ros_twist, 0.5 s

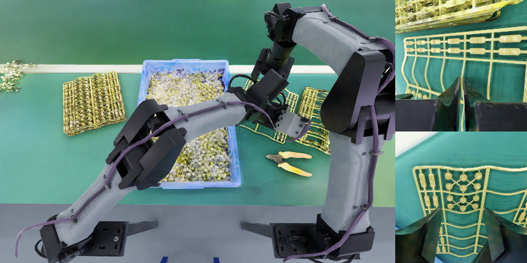R 487 -235 42, 22 -12 -97, -43 -90 1, 59. L 363 -251 20, 9 -75 -65, -75 38 -54, 4. Camera 56 0 553, 43 1 -90, 1 -100 -1

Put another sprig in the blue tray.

right_twist: {linear: {x: 0.001, y: -0.001, z: -0.003}, angular: {x: 0.00, y: 0.00, z: 0.00}}
right_gripper: {position: 0.058}
left_twist: {linear: {x: 0.000, y: 0.000, z: 0.000}, angular: {x: 0.00, y: 0.00, z: 0.00}}
left_gripper: {position: 0.000}
